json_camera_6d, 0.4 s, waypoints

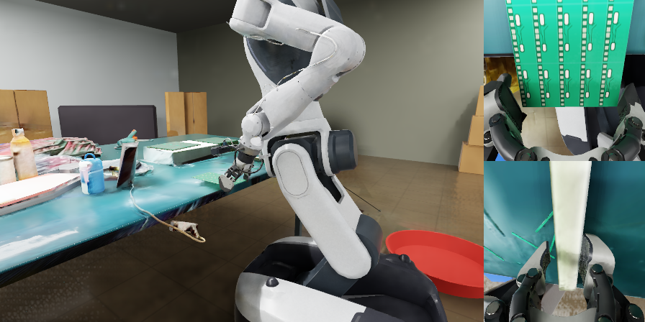R 109 -13 1428, -15 98 12, 62 0 79, 36. L -26 88 999, -34 83 45, 61 -17 77, 112. Camera 316, 0 -98 -21
{"right": {"position": [0.109, -0.013, 1.428], "rotation": [-0.773, -0.192, 0.605, 0.616, -0.002, 0.787], "gripper": 0.036}, "left": {"position": [-0.026, 0.088, 0.999], "rotation": [-0.719, -0.534, 0.445, 0.609, -0.174, 0.774], "gripper": 0.112}}

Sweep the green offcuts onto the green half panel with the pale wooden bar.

{"right": {"position": [0.107, -0.014, 1.424], "rotation": [-0.776, -0.189, 0.602, 0.613, 0.002, 0.790], "gripper": 0.035}, "left": {"position": [-0.026, 0.088, 1.000], "rotation": [-0.720, -0.535, 0.442, 0.606, -0.176, 0.775], "gripper": 0.088}}
